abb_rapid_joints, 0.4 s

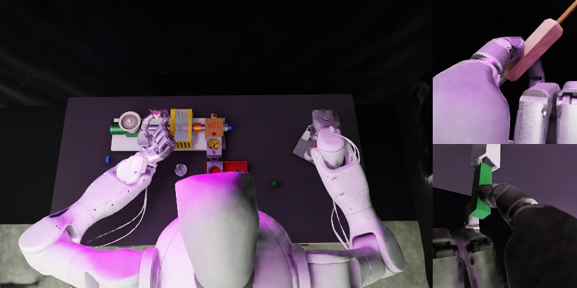R joints 18 -46 76 103 -135 33 -24, 501 -352 136, 26 -12 -96, -88 38 -29, 8, tips -43 -87 194, -45 -107 198, -28 -77 98, -6 -78 91, 12 -85 82. L joints 46 -61 20 102 69 39 -9, 468 185 338, 41 -5 91, 30 -93 -19, 13, tips -43 86 192, -44 107 193, -26 79 99, -6 81 93, 13 87 83. Camera 22 17 1262, 35 -1 -94, -3 -100 0
T_ROB_R: MoveAbsJ [18.2,-46.4,76.2,102.9,-134.5,32.6,-24.4], vmax, fine, tool0;
T_ROB_R: g_MoveTo 8.3;
T_ROB_R: Set_thumb [-42.7,-87.4,194.5];
T_ROB_R: Set_index [-45.3,-107.3,197.6];
T_ROB_R: Set_middle [-28.0,-77.2,97.9];
T_ROB_R: Set_ring [-6.4,-77.6,91.5];
T_ROB_R: Set_little [12.4,-84.5,81.8];
T_ROB_L: MoveAbsJ [46.3,-61.4,19.6,102.2,68.9,38.6,-8.9], vmax, fine, tool0;
T_ROB_L: g_MoveTo 12.6;
T_ROB_L: Set_thumb [-42.9,86.2,192.4];
T_ROB_L: Set_index [-43.8,107.4,193.0];
T_ROB_L: Set_middle [-26.3,79.1,98.8];
T_ROB_L: Set_ring [-6.1,81.5,93.2];
T_ROB_L: Set_little [12.8,86.5,83.0];

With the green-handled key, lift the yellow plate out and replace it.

T_ROB_R: MoveAbsJ [18.4,-47.6,72.8,100.8,-133.4,28.8,-25.3], vmax, fine, tool0;
T_ROB_R: g_MoveTo 0.0;
T_ROB_R: Set_thumb [-42.7,-87.2,194.6];
T_ROB_R: Set_index [-45.5,-107.7,197.8];
T_ROB_R: Set_little [12.4,-84.6,81.7];
T_ROB_L: g_MoveTo 0.0;
T_ROB_L: Set_thumb [-43.1,85.8,192.6];
T_ROB_L: Set_index [-43.6,107.0,192.8];
T_ROB_L: Set_middle [-26.2,79.1,99.0];
T_ROB_L: Set_ring [-6.0,81.4,93.3];
